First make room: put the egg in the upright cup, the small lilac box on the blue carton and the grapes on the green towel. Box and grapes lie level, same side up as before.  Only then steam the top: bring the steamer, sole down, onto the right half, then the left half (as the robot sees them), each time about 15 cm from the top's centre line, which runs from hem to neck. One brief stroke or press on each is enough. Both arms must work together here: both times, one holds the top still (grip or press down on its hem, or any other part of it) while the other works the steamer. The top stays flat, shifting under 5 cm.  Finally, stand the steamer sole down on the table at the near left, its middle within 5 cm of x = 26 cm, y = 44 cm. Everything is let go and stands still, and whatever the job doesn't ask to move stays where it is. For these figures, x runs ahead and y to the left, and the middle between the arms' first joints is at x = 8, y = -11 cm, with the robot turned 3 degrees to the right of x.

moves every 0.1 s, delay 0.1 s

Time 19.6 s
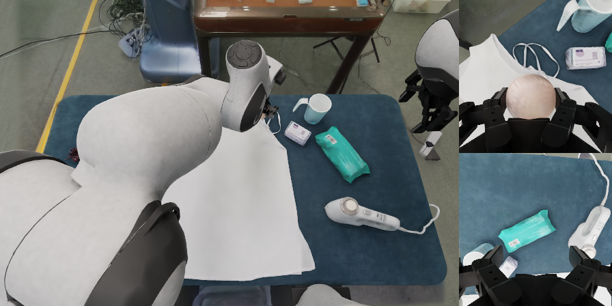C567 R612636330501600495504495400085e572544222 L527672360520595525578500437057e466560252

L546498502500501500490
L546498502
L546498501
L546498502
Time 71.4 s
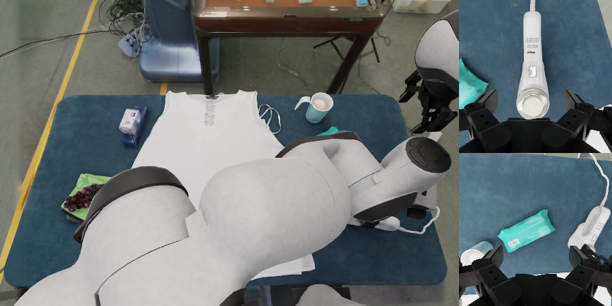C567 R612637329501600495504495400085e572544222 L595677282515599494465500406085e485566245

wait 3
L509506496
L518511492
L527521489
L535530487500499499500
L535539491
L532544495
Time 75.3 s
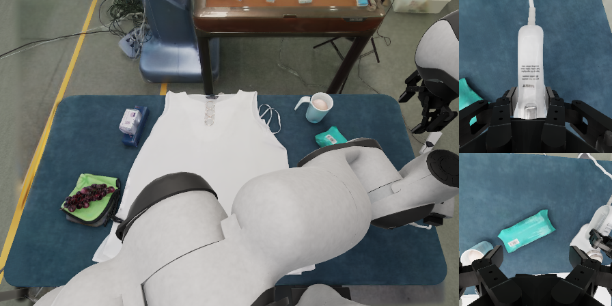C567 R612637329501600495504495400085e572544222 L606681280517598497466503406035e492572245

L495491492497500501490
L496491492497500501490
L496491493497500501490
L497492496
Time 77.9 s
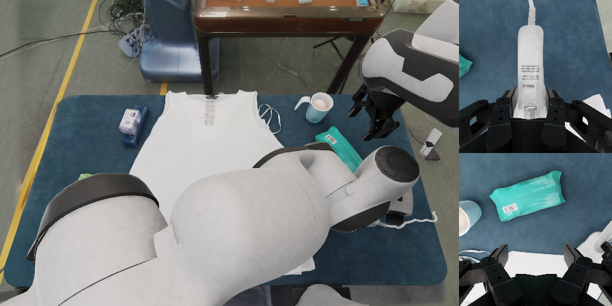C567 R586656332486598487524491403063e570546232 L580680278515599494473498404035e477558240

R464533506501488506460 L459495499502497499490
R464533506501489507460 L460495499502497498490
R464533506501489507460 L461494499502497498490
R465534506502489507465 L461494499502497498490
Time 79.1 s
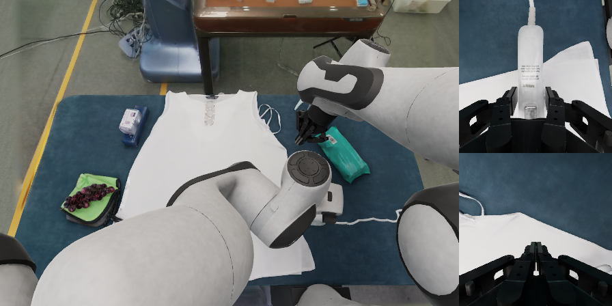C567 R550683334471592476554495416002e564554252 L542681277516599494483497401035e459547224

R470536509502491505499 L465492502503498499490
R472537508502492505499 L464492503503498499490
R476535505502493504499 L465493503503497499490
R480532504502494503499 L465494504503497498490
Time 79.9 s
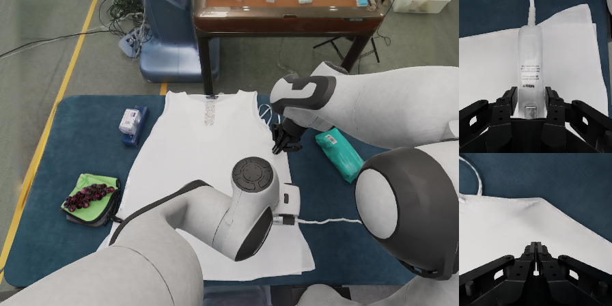C567 R538701332467590471561497421002e561561263 L522683276516599496489497401035e453544215

R492522500503498501499 L494508506503500499490
R494518501503498500499 L501510506
R496513502503499500499 L504512506
R497509503504499500499 L506513506
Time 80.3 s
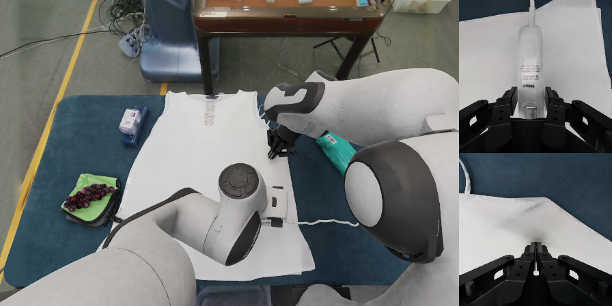C567 R536706331467590471562497421002e560564266 L518686276516599497489499401035e453544215

R498508503504499501499 L506515506
R498508503504499500499 L507515505
R498508502503498500499 L508514506
R499508502503498500499 L508513505
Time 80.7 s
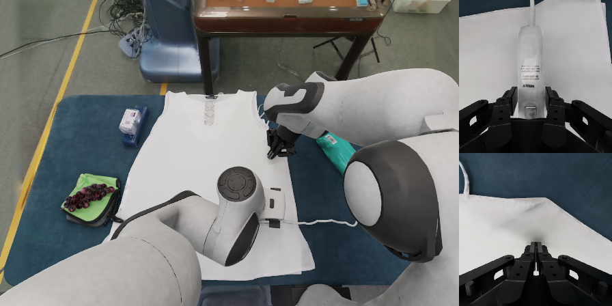C567 R535706331467590471562497421002e560564266 L517690276516599497489499401035e455545218

R499507502503498500499 L509510505
R499507502503498500499 L509510505
R499507502503499500499 L509510506
R499507501 L510508506
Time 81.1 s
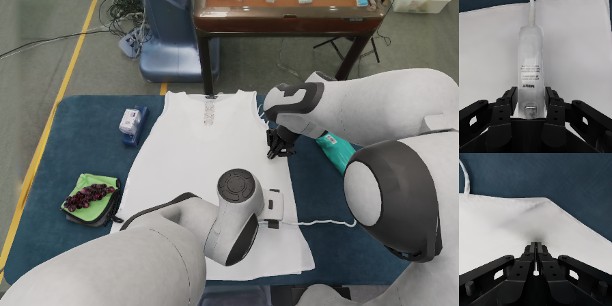C567 R535706332467590471562498422002e560564266 L517693276516599497489499401035e456545221

R499507501 L510506505
R499507501 L510505505
R499507501 L509505505
R499507501 L509505505
R499507501 L509505505
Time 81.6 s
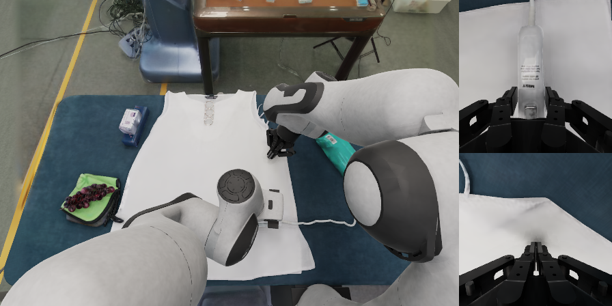C567 R535706332467590471562498422002e560564266 L517693276516599498489500401035e456546222

R499507501 L509505504
R500507500 L509505503
R500507500 L507505502
R500507500 L506505501
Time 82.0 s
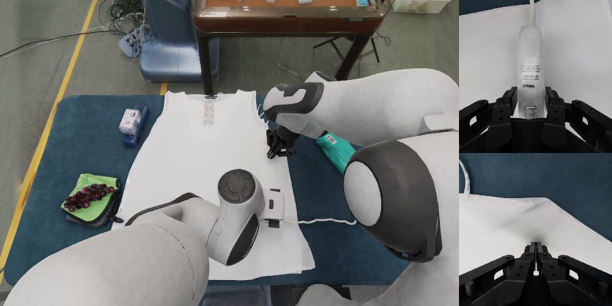C567 R535706332467590472562498422002e560564266 L518693277516599499489500401035e456546222

R500507500 L505505501
R500507500 L505505501
R500507500 L505505501
R500507500 L505494501
R500507500 L504483501499499499490
R500507500 L495473502
R500507500 L485463502499498499490
R500507500 L470463502
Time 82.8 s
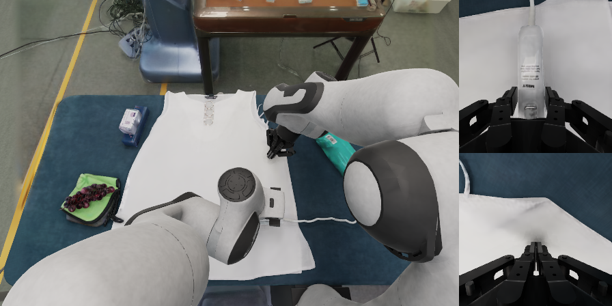C567 R535706332467590472562498422002e560564266 L518691278517598498490500401035e455545220

R500507500 L458467502
R500507500 L447476500501498501490
R500507500 L442484498
R500507500 L442487497
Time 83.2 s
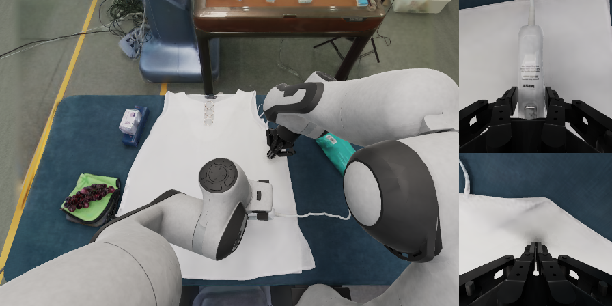C567 R535706332467590472562498422002e560564266 L507686280517598499492500400035e450544213

R500507500 L445488497
R500507500 L446488498499499500490
R500507500 L447487499
R500507500 L448487499500498499490
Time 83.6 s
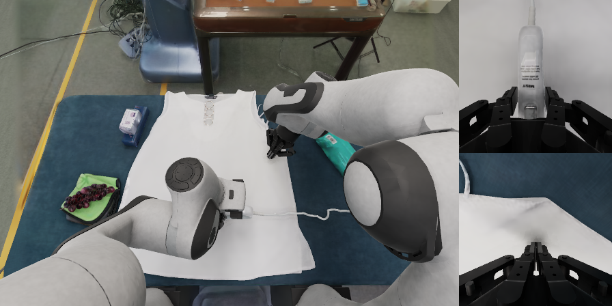C567 R535706332467590472562498422002e560564266 L492686281517599499493500400035e445543207

R500507500 L448487499
R500507500 L448488498
R500507500 L449488498
R500507500 L448488498500500500490
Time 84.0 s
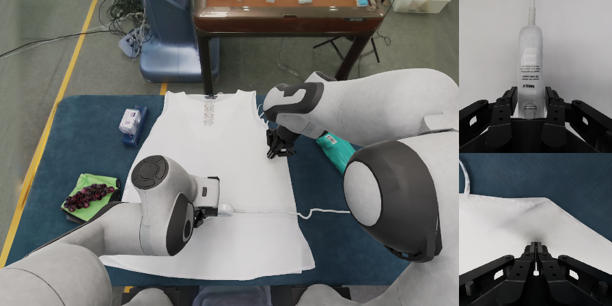C567 R535706332467590472562498422002e560564266 L477686282517598499495500400035e442543203

R500507500 L448488499
R500507500 L449489499500499500490
R500507500 L449489500
R500507500 L449491499
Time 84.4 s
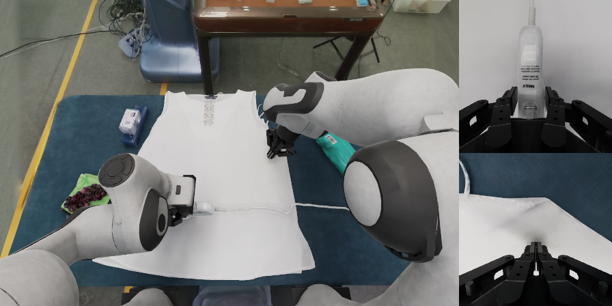C567 R535706332467590472562498422002e560564266 L460685283518598499497500400035e440544199

R500507500 L451491499501500500490e501503478
R500507500 L465491498e502503480
R500507500 L470498498
R500507500 L476502498
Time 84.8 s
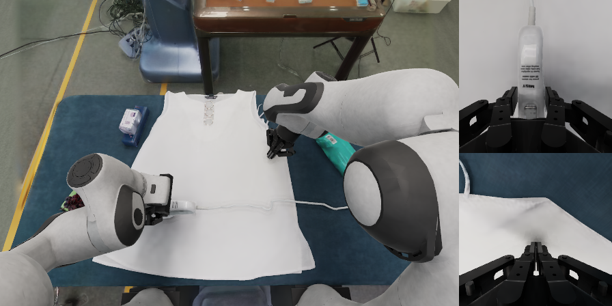C567 R535706332467590472562498422002e560564266 L450686283518598500498500400035e440544199

R500507500 L481504498500500501490
R500507500 L485508499
R500507500 L488511501
R500507500 L490512502
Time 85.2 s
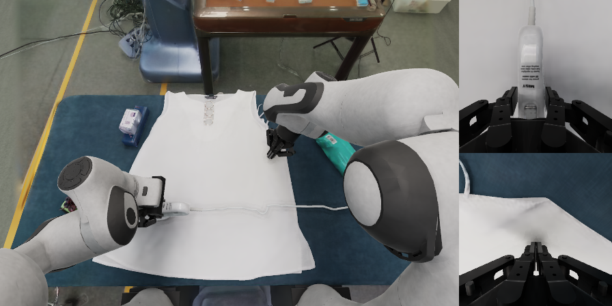C567 R535706332467590472562498422002e560564266 L447688282518598499498500400035e440543201

R500507500 L492511502
R500507500 L495508502
R500507500 L498506503
R500507500 L500506504
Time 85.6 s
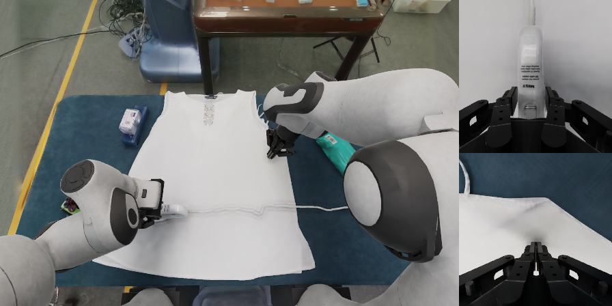C567 R535706332467590472562498422002e560564266 L444692282517599499498499400035e439543206

R500507500 L501506504
R500507500 L501506503
R500507500 L500506502
R500507500 L500505502
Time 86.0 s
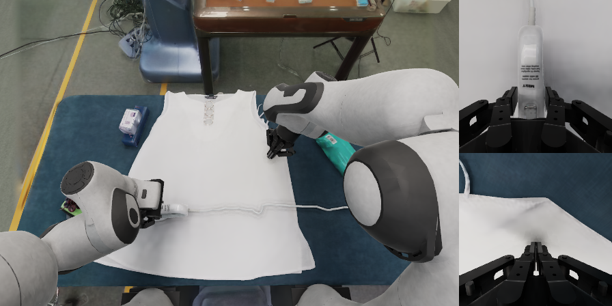C567 R535706332467590472562498422002e560564266 L444693282518598500499501400035e439543208

R500507500 L500505502
R500507500 L500505501
R500507500 L500505501
R500507500 L500505501
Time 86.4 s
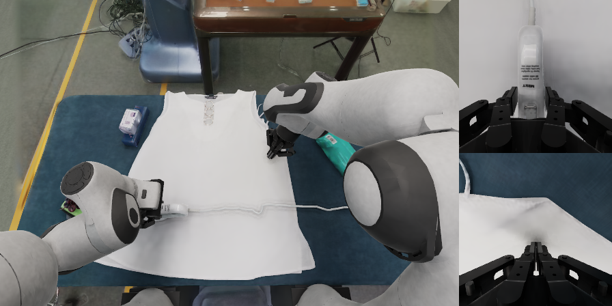C567 R535707332467590472562499422002e560564266 L444693282518598500499501400035e439543207

R500507500 L500505501
R500507500 L500505501
R500507500 L500505501
R500507500 L500505501
R500507500 L500505501
R500507500 L500505501
R500507500 L495496500
R500507500 L491487498
R500507500 L484475495
R500507500 L479463492499501500490
R500507500 L476453491
R500507500 L475447491
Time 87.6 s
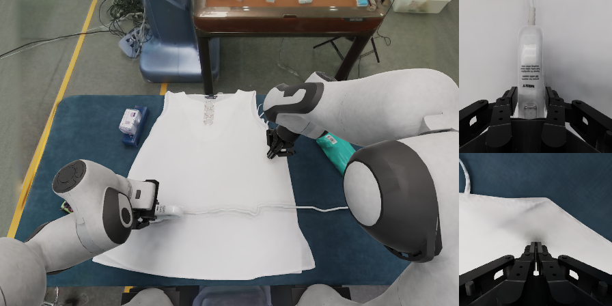C567 R535707332467590472562499422002e560564266 L440689281518598498496498400035e440544200

R500507500 L472448489502500501490
R500507500 L468451486
R500507500 L463458483
R500507500 L458464481
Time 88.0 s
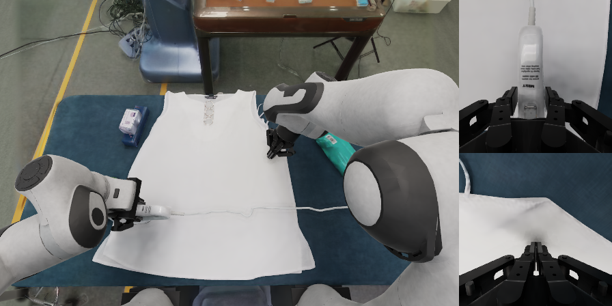C567 R535707332467590472562499422002e560564266 L432678278518598498496499400035e442547185

R500507500 L455472480
R500507500 L454477479501501501490
R500507500 L453483479
R500507500 L451486479
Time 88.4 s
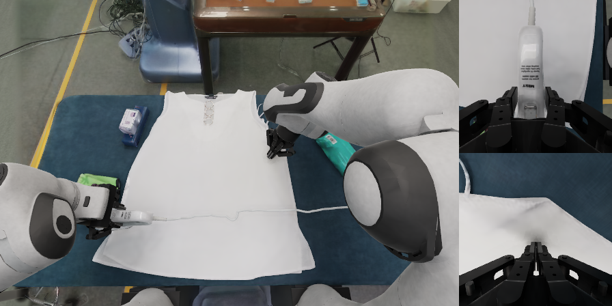C567 R535707332467590472562499422002e560564266 L420673273518598500496501400035e446549178

R500507500 L451487479
R500507500 L451488479499501501490
R500507500 L450488479
R500507500 L448488479498502502490
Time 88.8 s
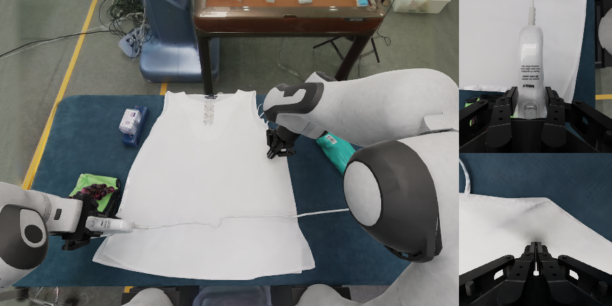C567 R535707332467590472562499422002e560564266 L408673267519598501495502400035e447550177

R500507500 L448490479498502502490
R500507500 L448491478497502502490
R500507500 L447491478497501502490
R500507500 L446491478497501501490
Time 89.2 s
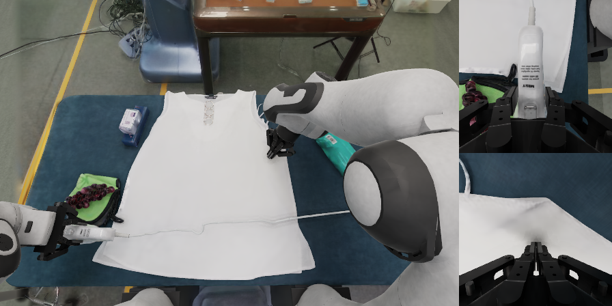C567 R535707332467590472562499422002e560564266 L396672262518598502494503400035e447549179

R500507500 L446492477497501501490
R500507500 L446493477496501501490
R500507500 L445496477496501502490
R500507500 L445500477496501502490
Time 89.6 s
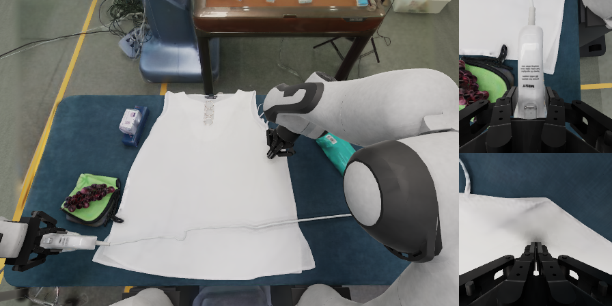C567 R535707332467590472562499422002e560564266 L383672256518598502494503400035e444547184

R500507500 L449508478497501502490
R500507500 L450515480497501502490
R500507500 L452522482497501503490
R500507500 L456525484497501502490
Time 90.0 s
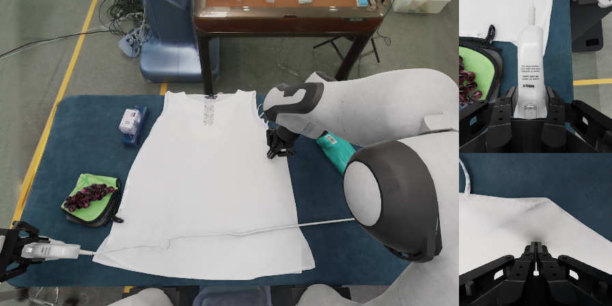C567 R535707332467590472562499422002e560564266 L371678250518598501493503400035e437545193

R500507500 L468519489497501501490
R500507500 L475519494
R500507500 L478517499
R500507500 L481512501
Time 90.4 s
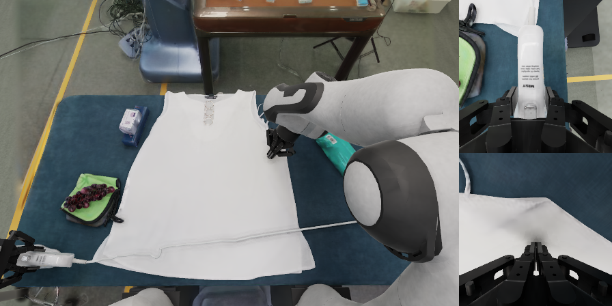C567 R535707332467590472562499422002e560564266 L366685247519598500493501400035e431544201

R500507500 L484511501
R500507500 L487510501
R500507500 L489508502
R500507500 L490507502
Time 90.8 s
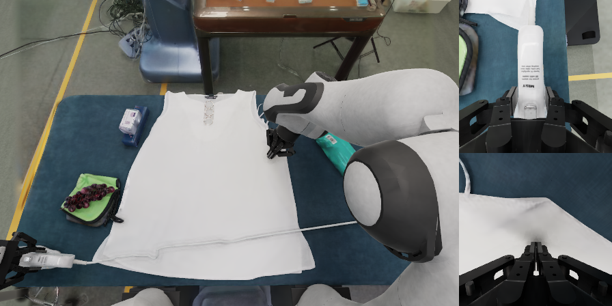C567 R535707332467590472562499422002e560564266 L364690246518598499492500400035e427544208

R500507500 L490505503
R500507500 L491504503
R500507500 L491504503
R500507500 L492504503
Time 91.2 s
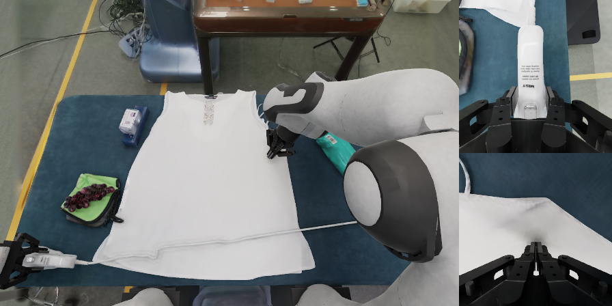C567 R535707332467590472562499422002e560564266 L364693246518598499492500400035e425545211

R500507500 L492501503
R500507500 L493501502
R500507500 L494501502
R500507500 L494501502
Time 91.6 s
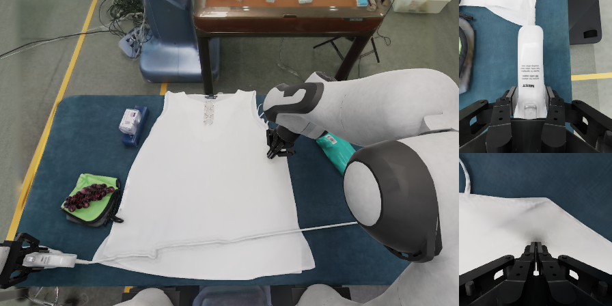C567 R535707332467590472562499422002e560564266 L363693246518598499493501400035e424545213

R500507500 L494501502499500501535
R500507500 L494501502499500501535
R500507500 L494501502499500501535
R500507500 L496500501499500501527
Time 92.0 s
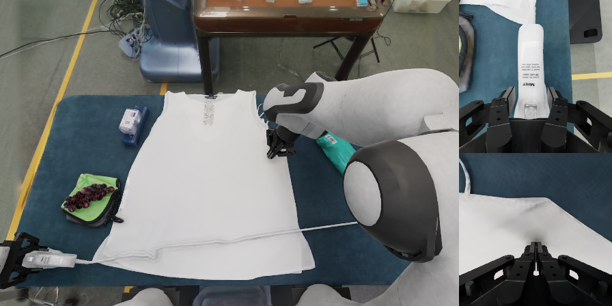C567 R535707332467590472562499422002e560564266 L362693247517599499493500400057e424545213

R500507500 L498500500499500500518
R500507500 L500500500500500500509
R500507500
R500507500
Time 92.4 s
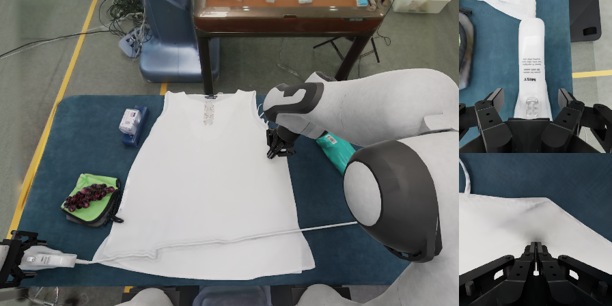C567 R535707332467590472562499422002e560564266 L361693247517599499492500400070e423545214

R500507500
R500507500
R500507500
R500507500
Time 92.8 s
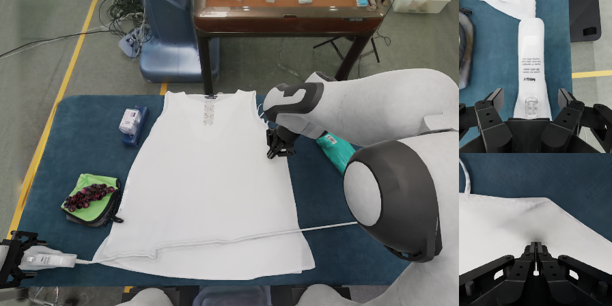C567 R535707332467590472562499422002e560564266 L361693247517599499493500400070e423545214

R500507500
R500507500
R500507500
R500507500
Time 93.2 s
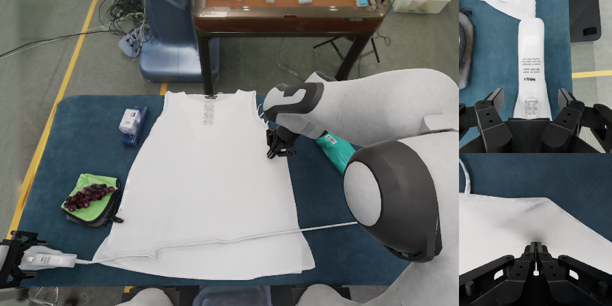C567 R535707332467590472562499422002e560564266 L361693247517599499493500400070e423545214

R500507500
R500507500
R500507500
R500507500
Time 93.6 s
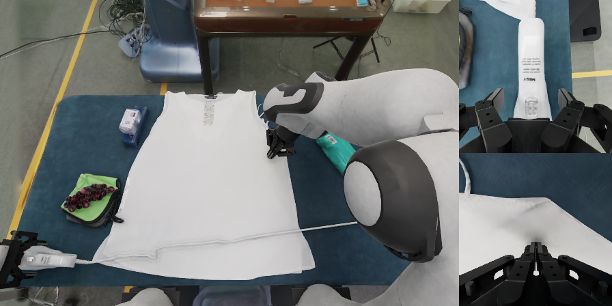C567 R535707332467590472562499422002e560564266 L361693247517599499493500400070e423545214

R500507500
R500507500
R500507500
R501496501 L501490500
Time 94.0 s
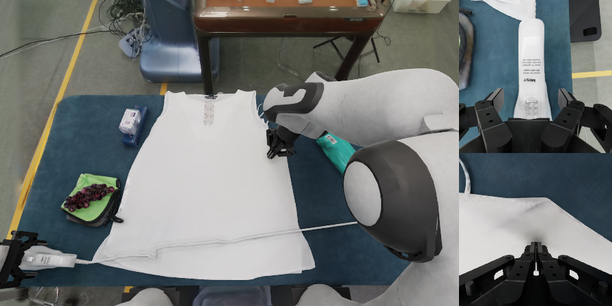C567 R535707332467590472562499422002e560564266 L362693247517599499493500400070e424545213

R502485502 L500480500
R504472503 L500469499
R505460503 L500460497
R507449503501500500540 L499455496499499500515
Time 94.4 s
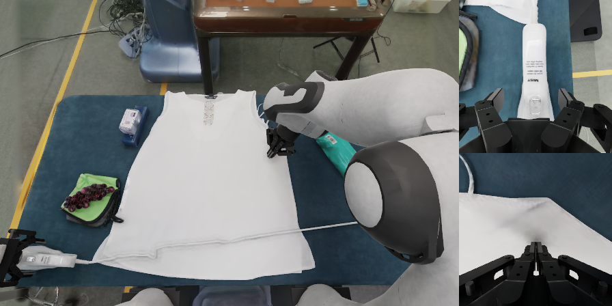C567 R535704333467590473562500422002e561563264 L362688248517599500491501400070e427544207

R509443501500500499540 L498452496499499500515
R511441499499500499540 L497451496498499500512
R513441498499500498540 L497452495
R514444497498499498540 L496454494497498501500
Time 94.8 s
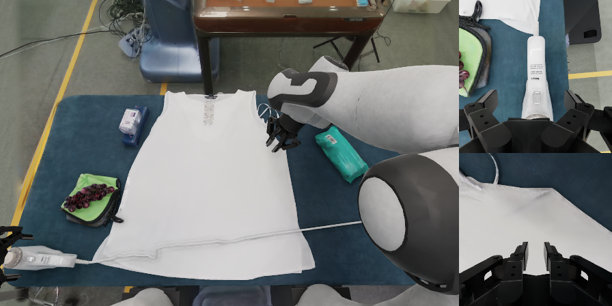C567 R535690336465590475562502422031e561558258 L363676248518598502491503400085e433545196

R514447496498499497540 L496456493496498501500
R513461495498500497540 L496468493496498501500
R512474494498500497537 L496480492496499502500
R511485493498500497528 L496490492495499502500
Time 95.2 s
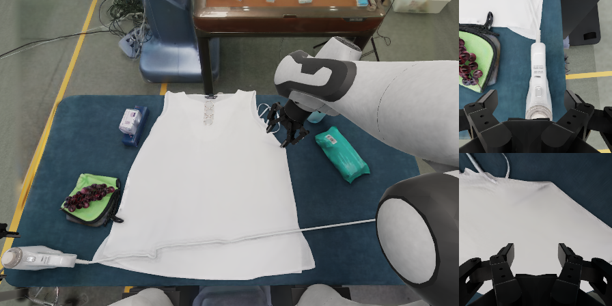C567 R536679337465590475562503422066e562554253 L363666249518598503492505400085e438545189

R510491492497500497519 L496496491495499501500
R510493492497500497510 L496498491494499501500
R510493493497500497500 L496498491495498501500
R509493495498500498500 L496498493495499501500
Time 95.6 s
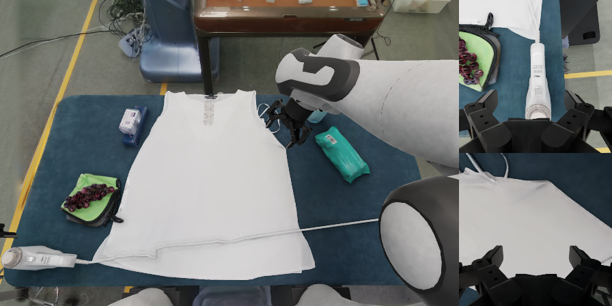C567 R537679335466590473563500422085e563554252 L363665247517598501492502400085e439546188

R506493497 L496498496497499500500
R503494499 L497498498
R500497499 L497499499
L498501500
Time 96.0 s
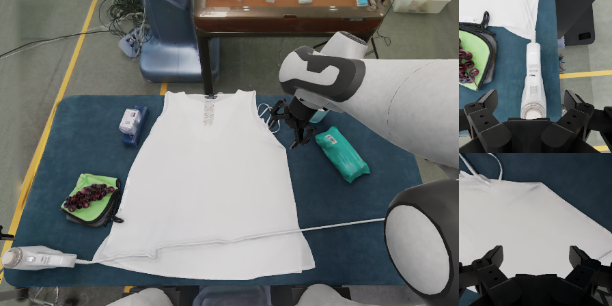C567 R539677335467590473562500422085e563553251 L362664247517598499493501400085e440546188

R498501500 L499502500
R499502500 L499502500
R499502500
R499502500
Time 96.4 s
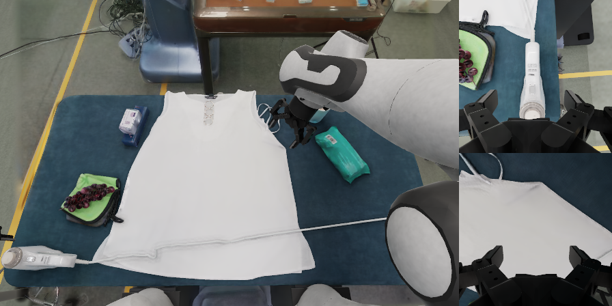C567 R539676335467590473562500422085e563553251 L362664246518598499493500400085e439545189

R499502500
R499502500
R499502500
R499502500
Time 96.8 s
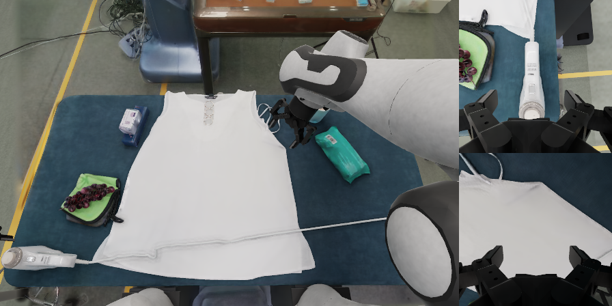C567 R539677335467590473562499422085e563553251 L362664246518598498493500400085e439545189

R499502500
R499502500
R499502500
hold
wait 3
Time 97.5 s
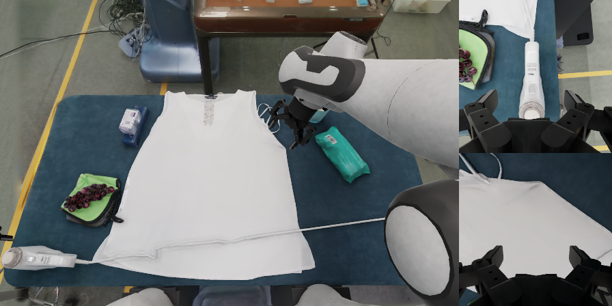C567 R538677335467590473563499422085e563553251 L362664246518598498493500400085e439545189

hold
hold
hold
hold
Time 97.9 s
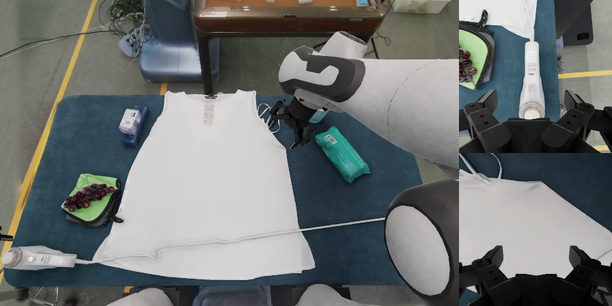C567 R538677335467590473563499422085e563553251 L362664246518598498493500400085e439545189

hold
hold
hold
hold
